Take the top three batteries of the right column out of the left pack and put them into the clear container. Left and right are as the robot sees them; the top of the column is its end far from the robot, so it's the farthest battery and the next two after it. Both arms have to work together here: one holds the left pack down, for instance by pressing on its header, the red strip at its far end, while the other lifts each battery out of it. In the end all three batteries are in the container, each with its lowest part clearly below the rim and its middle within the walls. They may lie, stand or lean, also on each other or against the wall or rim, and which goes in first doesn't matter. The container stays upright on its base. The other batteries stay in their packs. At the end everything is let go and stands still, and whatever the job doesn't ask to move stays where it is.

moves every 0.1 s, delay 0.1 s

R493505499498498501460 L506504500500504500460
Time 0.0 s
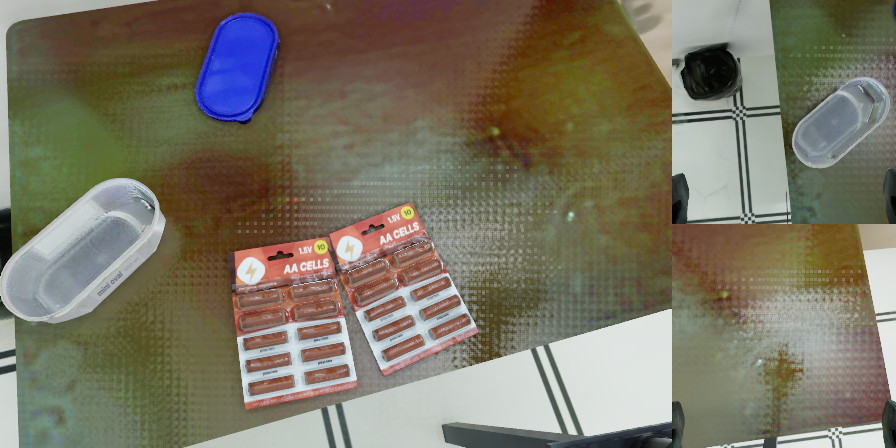C569 R597562305494587549599500512098 L419566278492589545598500518098

R486509498496496503460 L513508500500508500460
R474517497493494505460 L522513500500515500460
R464524495490491507460 L531513501502520500460
R469521495491493507460 L526506501504517500466
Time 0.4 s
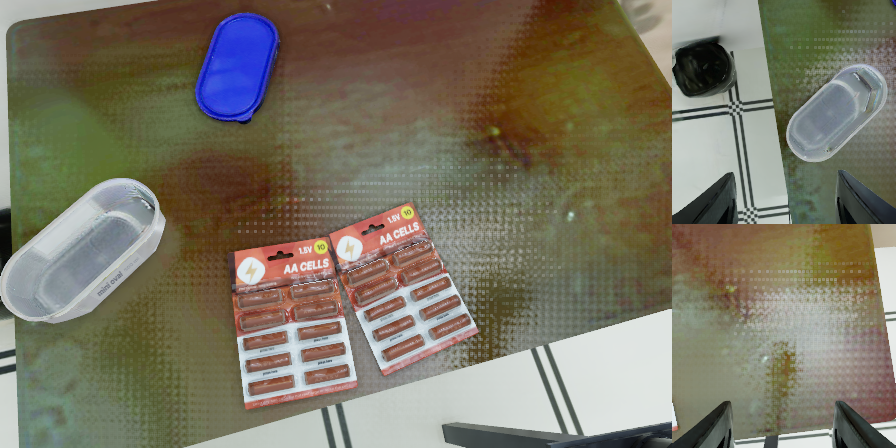C569 R593565305491589546599501517040 L422570278496591542599499511041

R468521495491494508469 L527506502505518500485
R466521495490493509484 L528507503505519500500
R467520495491493508500 L526508503504518500500
R465522495490493509500 L528509503504519500500
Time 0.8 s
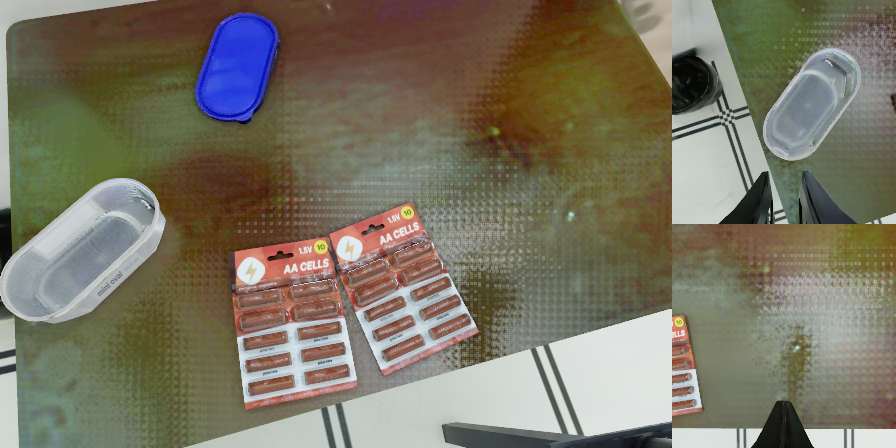C569 R583571304483592536596508525000 L431575278504590543600499493016

R462523494489493509500 L529509503504520500500
R466519494491493508500 L527507502504518499500
R464521494490493509500 L528508502504519499500
R463522493489493509500 L529509502505520499500
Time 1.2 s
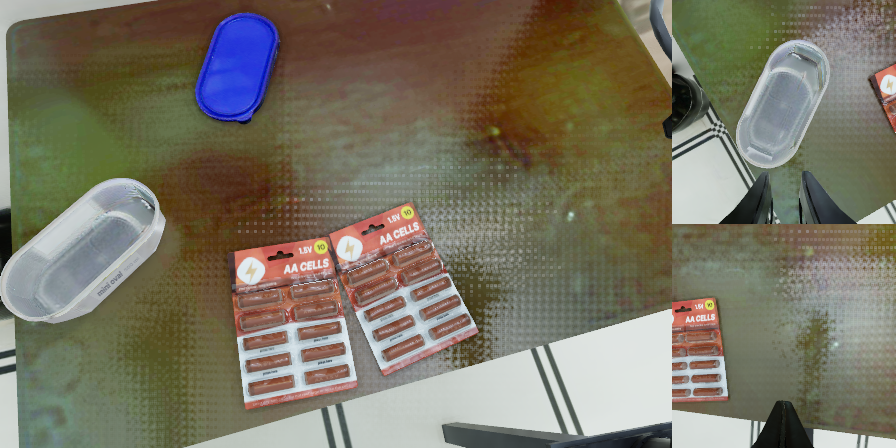C569 R573578303475593526593516532000 L439580278512591541597499475016

R466519493490493509500 L527508501504519499500
R464520493489493509500 L529508502504519499500
R462521492489492509500 L530508503504520499500
R466518492490493508500 L528508502504518498500
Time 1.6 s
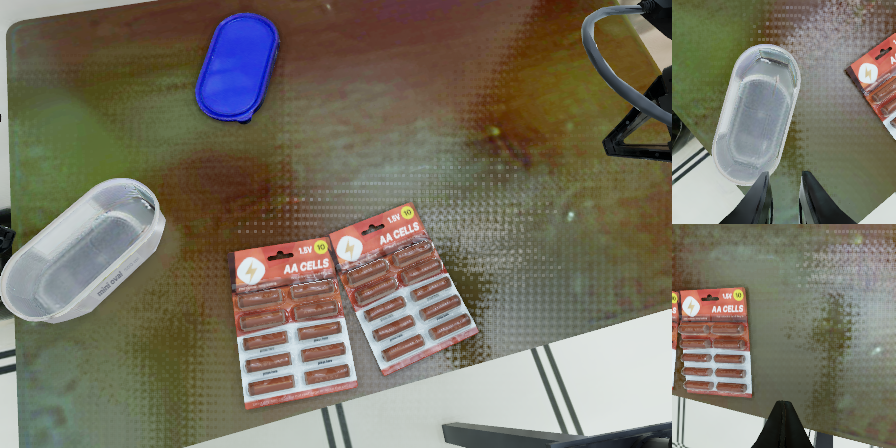C569 R564584302468593515589525538000 L446584278519590538591499458016

R464521491489492509500 L528510501503519498500
R463521492488492509500 L530511502503520498500
R466519491489493509500 L528510502503519498500
R464520491488493509500 L529512502502519498500
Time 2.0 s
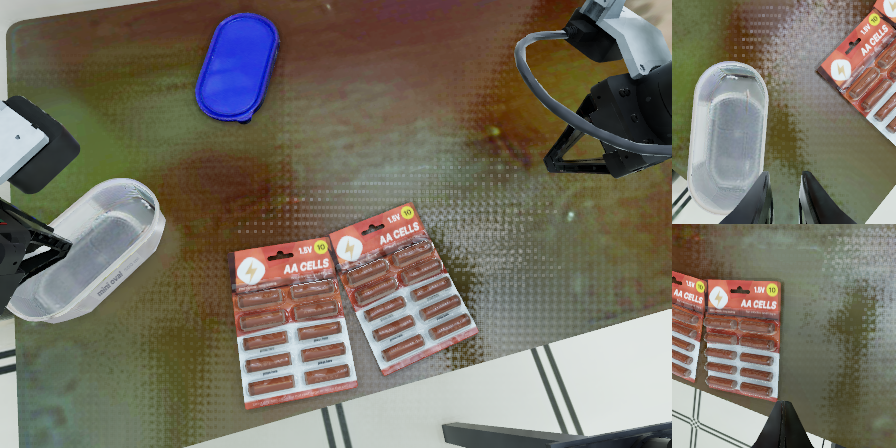C569 R554591301461592504584534543000 L455588278526590535581499442016

R462520490488492509500 L530514502502520498500
R466517490488493508500 L528513502502518498500
R464519489487492509500 L529514501501519498500
R463519489487492510500 L530514502501520498500
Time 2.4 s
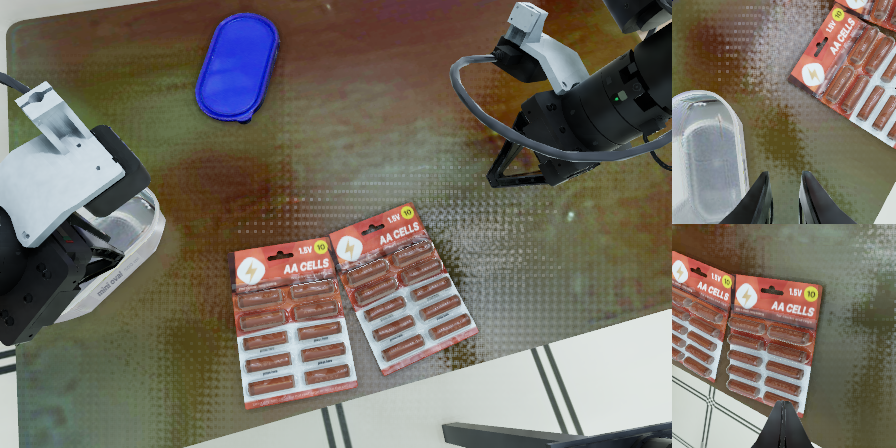C569 R544598300456589492578542546000 L462593278532590530569499428016

R467515489489493509500 L528512501501518497500
R464516489488492509500 L529514500501519497500
R462516489488491510500 L530514500501521497500
R466513491489492509500 L528512500501519497500
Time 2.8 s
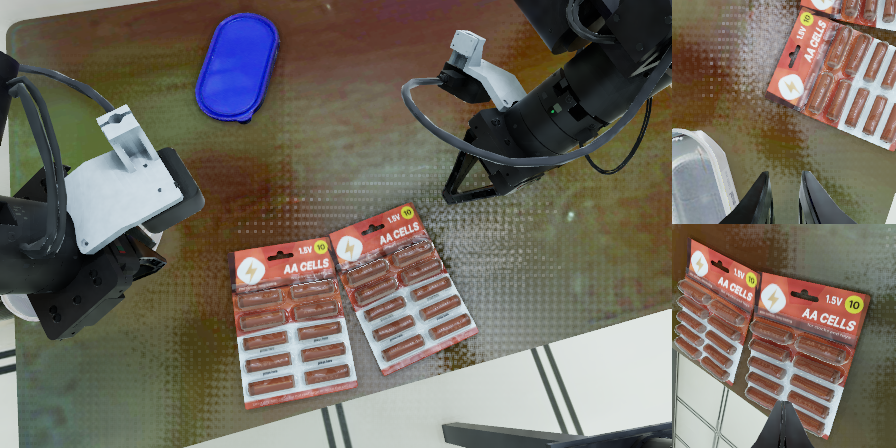C569 R534605298452585480572552547000 L470598278537590524555499417016

R463514491489491510500 L529516500501520497500
R462512492489490511500 L529517499501521497500
R466509492491491510500 L526515498501518497500
R466514490489490510500 L528519498500519497500
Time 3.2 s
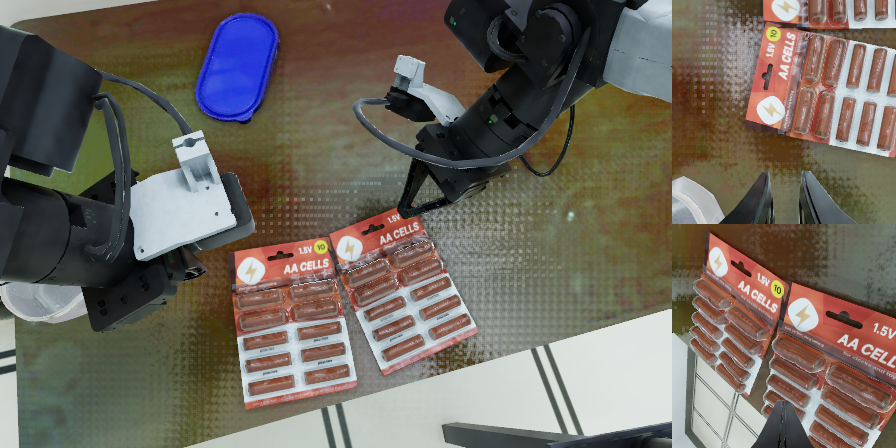C569 R524612297449580468565560547000 L478603279541590516538499408016

R466515489488490510500 L530521498500519497500
R473510491490492509500 L524517498500515497500
R476511490493495506500 L523520497500510497500
R480507489495498505500 L521519497501505497500
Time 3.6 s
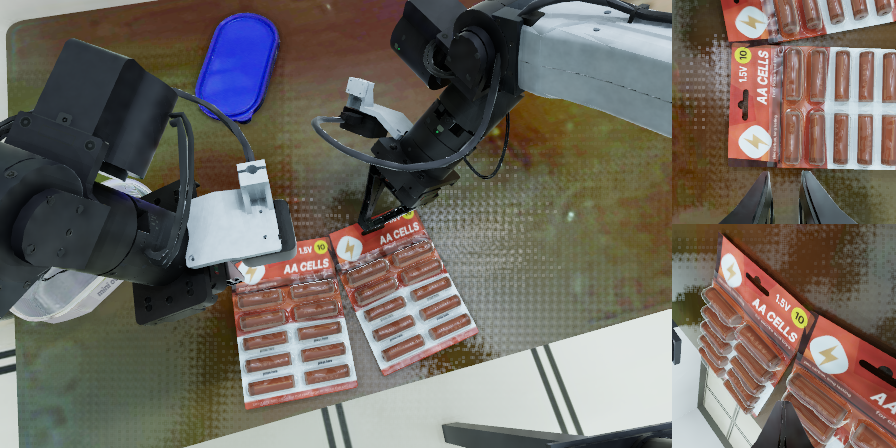C569 R516619296448574457557567547000 L485610279543590509523498403016

R480508492496499504500 L524520498500503497500
R483509491495499503500 L520517499
R487511492494500501500 L515514502
R490509492495500501500 L512512502
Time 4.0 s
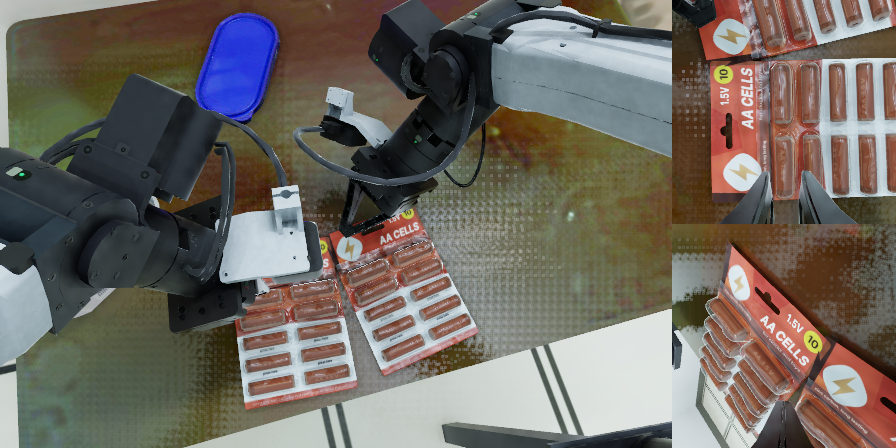C569 R511622295447573457554569549000 L490616278544589508519499402016

R491507492495500501500 L510512500
R492507491494500501500 L509512499
R493508490494500500500 L508511499
R494508490493500500500 L507510500
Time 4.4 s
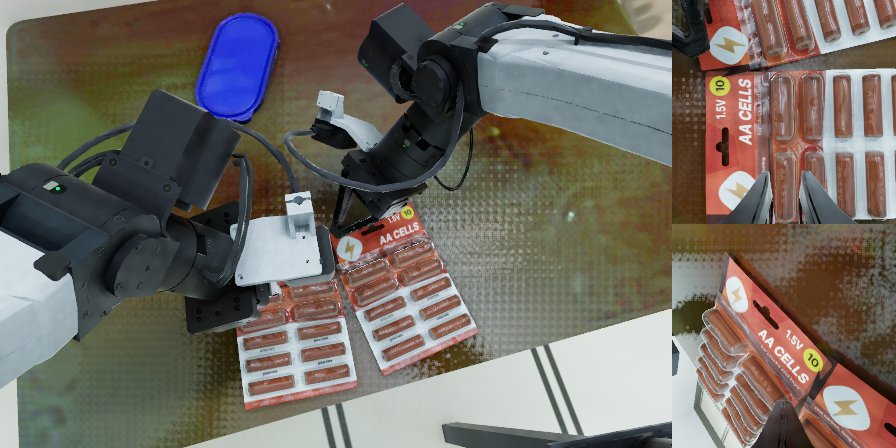C569 R508624296446573458554569549000 L493619278546589508519499402016

R494507489494500500500 L507510499
R495507489494500500500 L506510499
R496506489494500500500 L505508498
R498505489493500500500 L503505499
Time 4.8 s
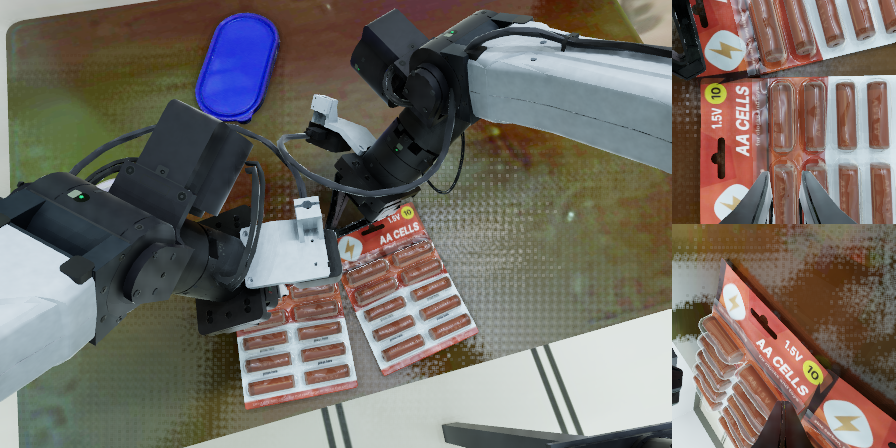C569 R507625296446573458553569549000 L495621278546589508519499402016

R499504489493500499500 L502504498
R500504489493500499500 L501503498
R500503489493500499500 L501503497
R500503489493500499500 L501503497
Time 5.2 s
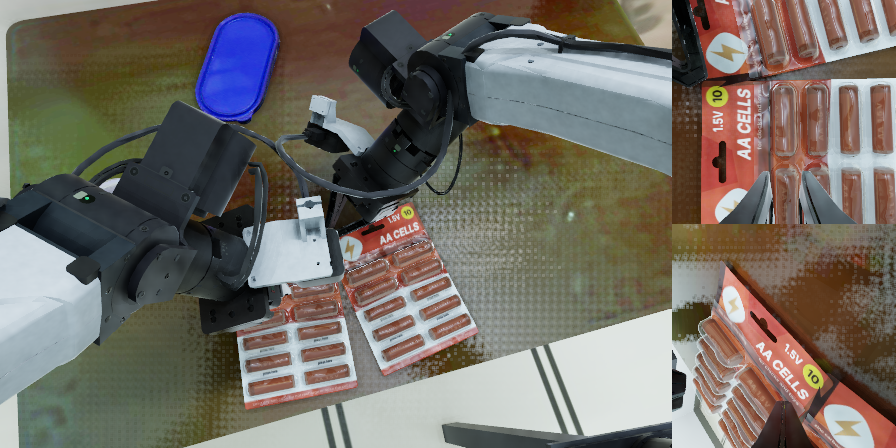C569 R506625296445573458554569549000 L495622279546588509520500402016

R500503489493500499500 L501503497
R500503489493500500500 L501503497
R500503489493500500500 L501504497
R500503489493499500500 L501503497
R500503489493499499500 L501503497
R500503489493499499500 L500503497
R500502489494500499500 L500503497
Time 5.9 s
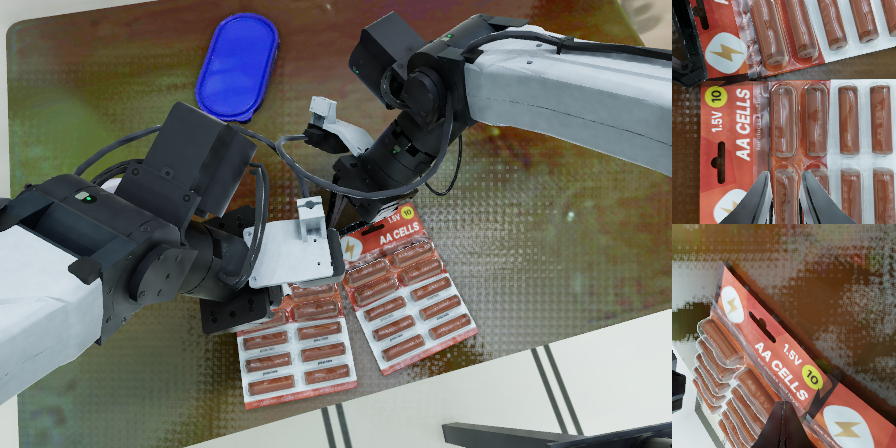C569 R506626295445572458554569549000 L495622279546588509520499402016

R500501490494499500500 L500503497
R500500490494499500500 L500502498
R500500490494499500500 L501502498
R500500490494499500500 L500502498
R500500490494499500500 L500502498
R500500490494499500500 L500502498
R500501490495499500500 L500502498
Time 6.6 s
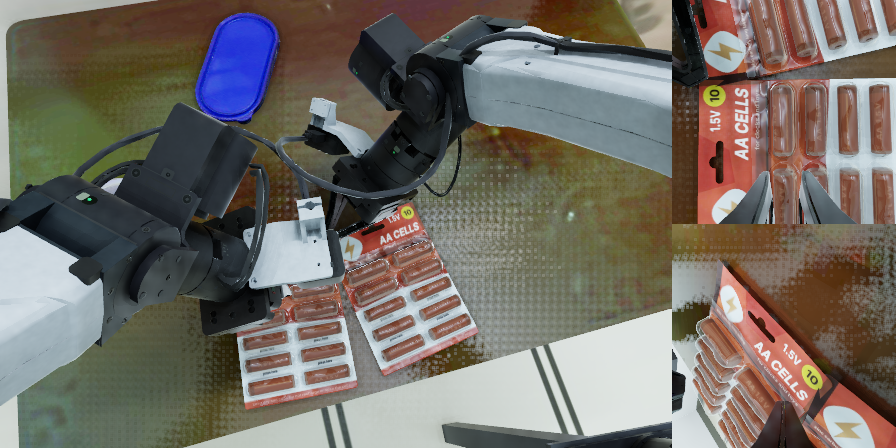C569 R506626295445572457554569548000 L495622278546588508520499402016

R500501492496499500500 L501502498
R500500495 L501502499
R501500496 L501501499
R501501497
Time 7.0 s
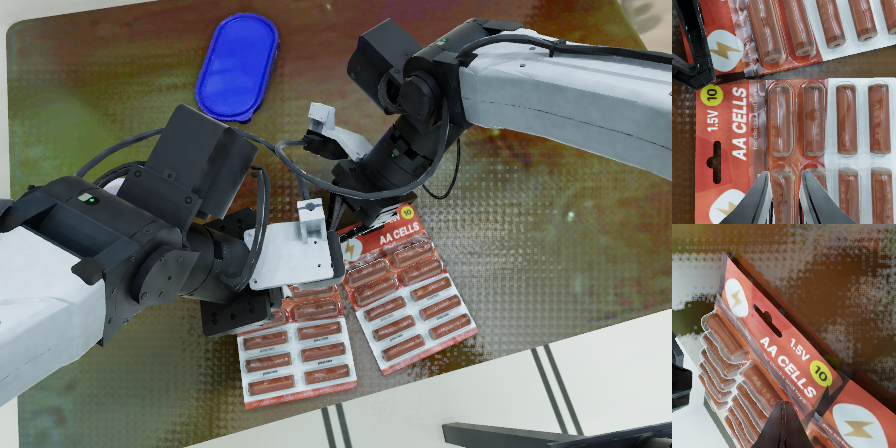C569 R506626294445571455553571546000 L495622278546589508520499402016

R501501497
R501501498
R497509495499500499505 L506509501
R492517492 L512518504
R492522492 L515525505
R494522495 L516527506
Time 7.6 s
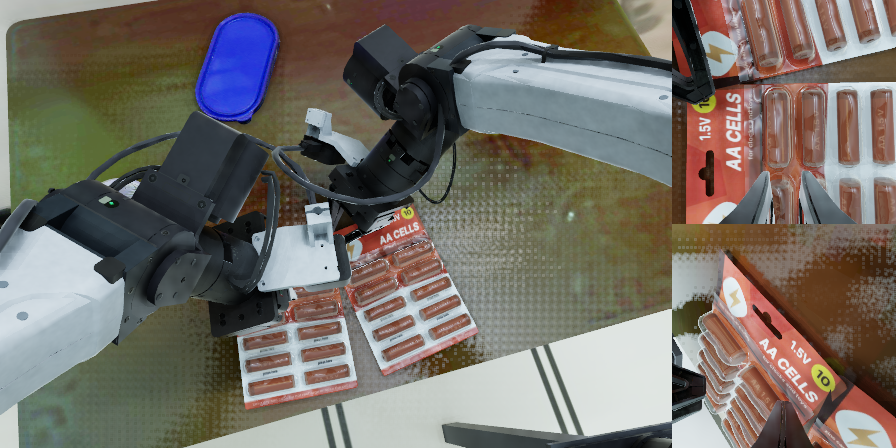C569 R505628292446570454553571546000 L497626278545589506519497402016

R499521500500501498500 L513520507
R503521502501501497500 L511514508503499499500
R511528501501501492500 L509512508503499499500
R519535500502501487500 L507514505
